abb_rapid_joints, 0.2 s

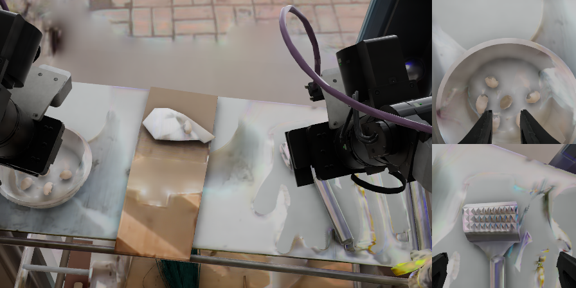R joints 14 101 81 -41 2 0, 425 -212 61, 48 8 -87, 22 -98 3, 89. L joints -18 112 98 -56 1 3, 429 167 57, 32 -12 -94, -36 -93 -1, 21. Camera -6 2 714, 56 -8 -82, -5 -100 6
T_ROB_R: MoveAbsJ [13.8,100.6,80.6,-41.2,2.1,0.4], vmax, fine, tool0;
T_ROB_R: g_MoveTo 89.1;
T_ROB_L: MoveAbsJ [-18.3,111.9,97.8,-56.0,0.6,2.6], vmax, fine, tool0;
T_ROB_L: g_MoveTo 21.4;

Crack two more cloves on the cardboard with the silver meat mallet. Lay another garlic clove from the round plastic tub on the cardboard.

T_ROB_R: MoveAbsJ [13.9,100.9,80.3,-38.8,-0.9,-2.0], vmax, fine, tool0;
T_ROB_R: g_MoveTo 89.2;
T_ROB_L: g_MoveTo 22.5;
